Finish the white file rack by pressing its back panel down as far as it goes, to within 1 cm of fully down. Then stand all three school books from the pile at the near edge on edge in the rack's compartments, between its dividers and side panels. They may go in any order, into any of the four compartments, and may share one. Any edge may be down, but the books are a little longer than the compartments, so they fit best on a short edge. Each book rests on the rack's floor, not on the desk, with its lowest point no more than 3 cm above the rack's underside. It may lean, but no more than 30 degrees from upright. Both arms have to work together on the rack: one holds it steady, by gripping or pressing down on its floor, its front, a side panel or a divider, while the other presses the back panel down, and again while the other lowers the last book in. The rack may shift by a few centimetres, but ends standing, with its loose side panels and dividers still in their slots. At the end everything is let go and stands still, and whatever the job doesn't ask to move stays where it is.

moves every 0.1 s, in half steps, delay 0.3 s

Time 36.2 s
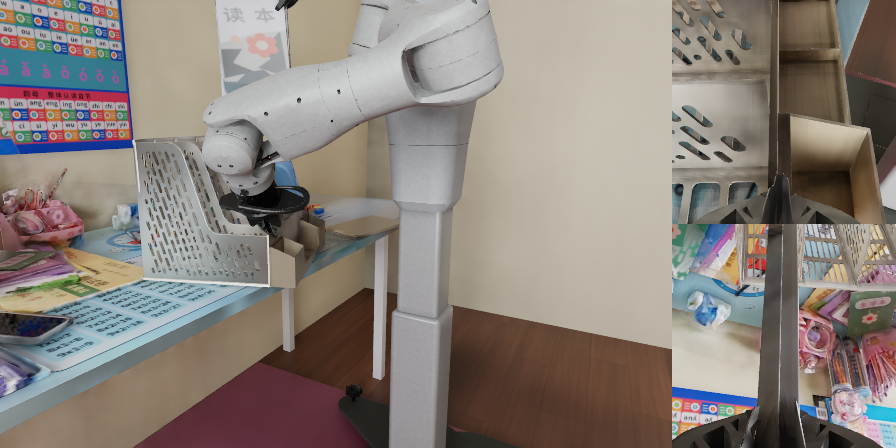C513 R467445519438578501488492401011e551408583 L472557455510573568599500485004e537482392

hold
R496514498500502498490e494500497
R481554496500506496490e483502492
R467608494499508494490e466506486
R463658494501510492490e454510481
R468688500503510492490e443514476
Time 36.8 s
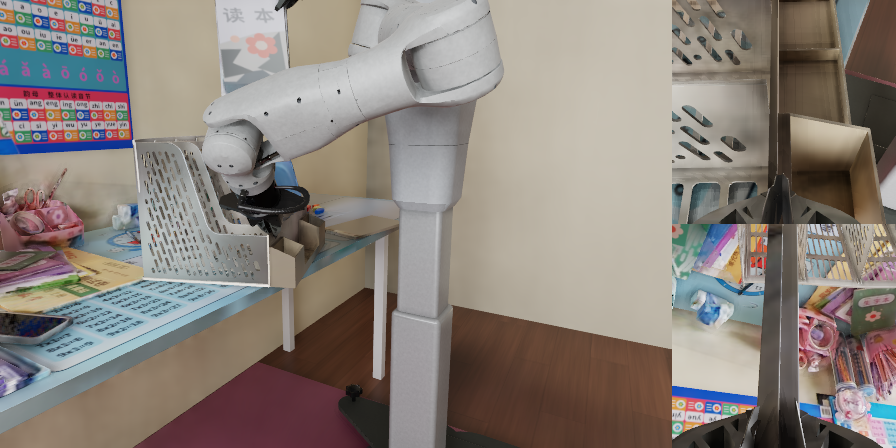C513 R466447519437578502486491401011e550408582 L472557455510573568599500485004e537482392

R478704502503506494490e439518473
R495704507504500496490e439522473
R515692508504494498490e443524472
R531670509502490500490e449524474
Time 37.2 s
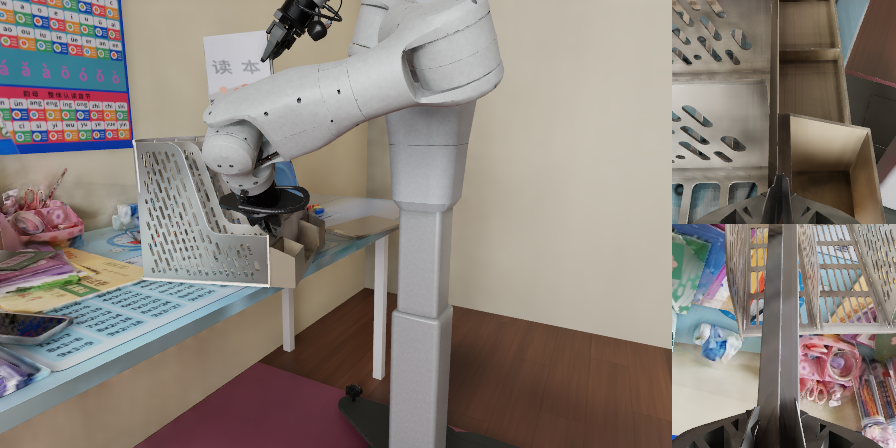C513 R458477518439579506478491403011e541410578 L472557455510573568599500485004e537482392

R541642507502488500490e457524477
R539604506502488498490e466520482
R528562501500492498490e481512488
R514524500e491504495
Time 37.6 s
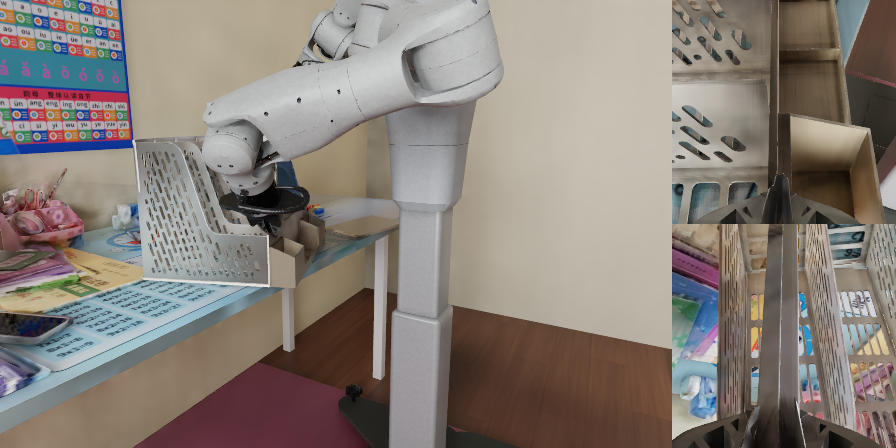C513 R460513519438578504483492402011e530414573 L472557455510573568599500485004e537482392

R506508499
R502504498
hold
hold
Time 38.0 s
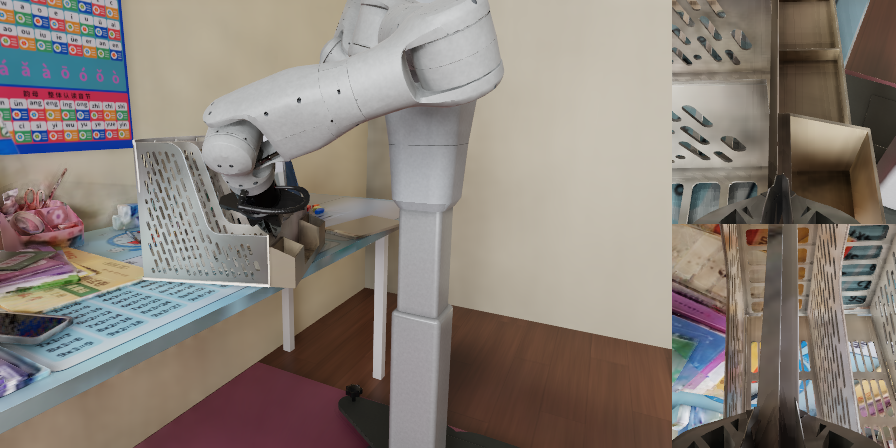C513 R464524519438578502487492401011e526416571 L472557455510573568599500485004e537482392

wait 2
R500504500
R500506500
R500508500
R500508498
R500508500
R498508500
R498508500
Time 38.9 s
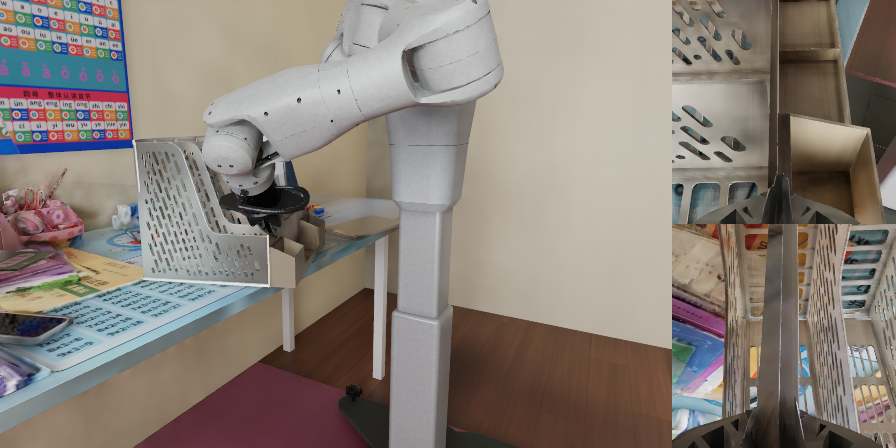C513 R464525519438578502487492401011e525417571 L472557455510573568599500485004e537482392

R498508500
R498508500
R498508500
R500506500
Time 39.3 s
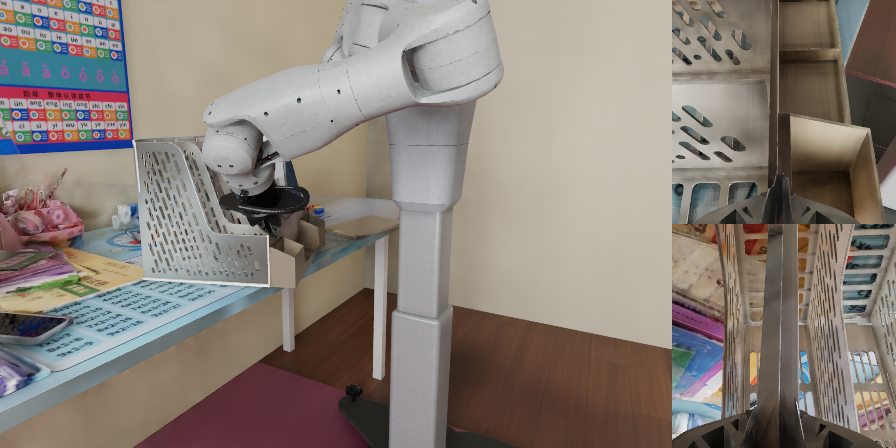C513 R464527519438578502488492401011e524418570 L472557455510573568599500485004e537482392

R500506500
R500508500
R500512500
R500500500
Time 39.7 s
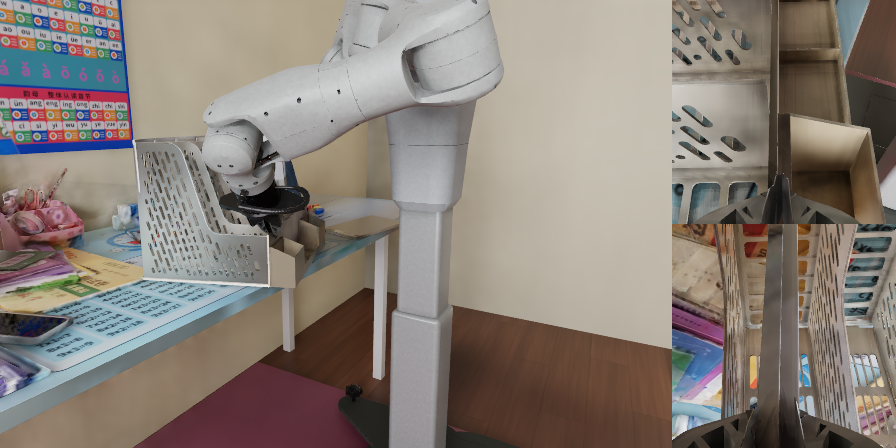C513 R464528519438578502487492401011e523418570 L472557455510573568599500485004e537482392

R500500500500500500490
hold
hold
hold
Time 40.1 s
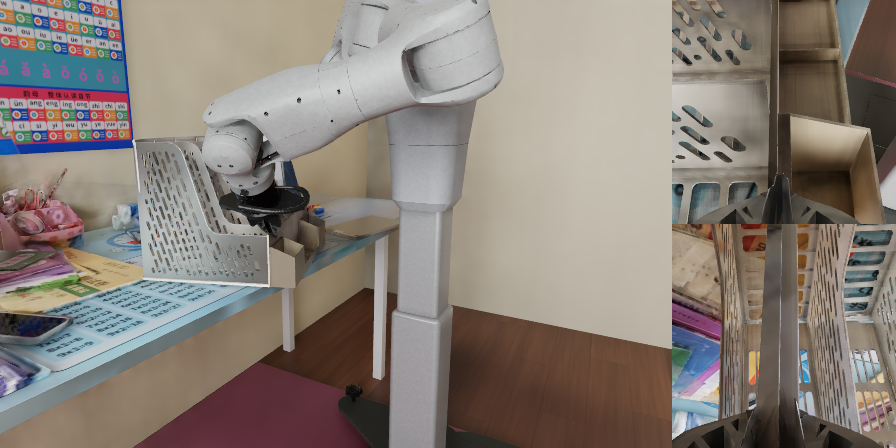C513 R463528519437578502487492401011e523419569 L472557455510573568599500485004e537482392

hold
R502502500500500500529
R500500500500500500529
R502502500500500498522
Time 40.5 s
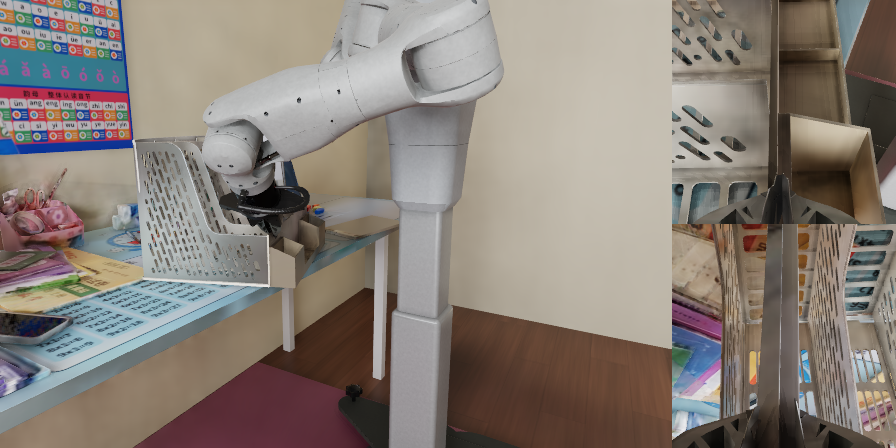C513 R463528519437577502487492401011e523419569 L472557455510573568599500485004e537482392

R502502500500500498505
hold
hold
hold
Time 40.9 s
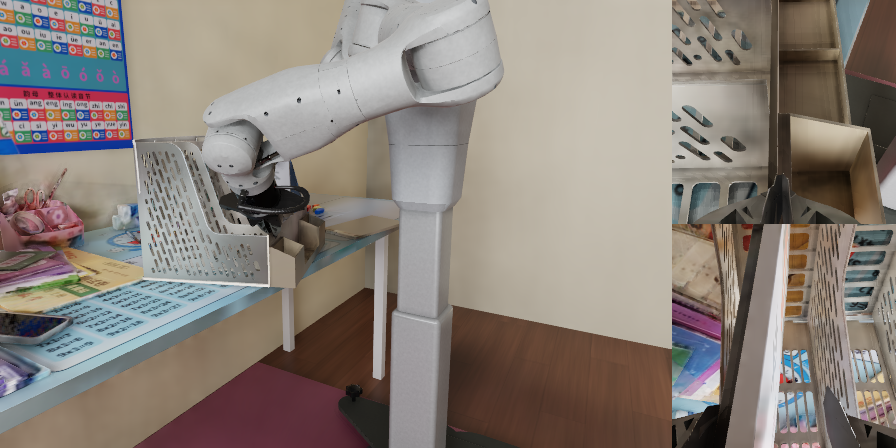C513 R463528519437577502487492401039e523419569 L472557455510573568599500485004e537482392

R528462499
R556424500
R544396497499498494500
R522388498499498488500
R500376498497500488513
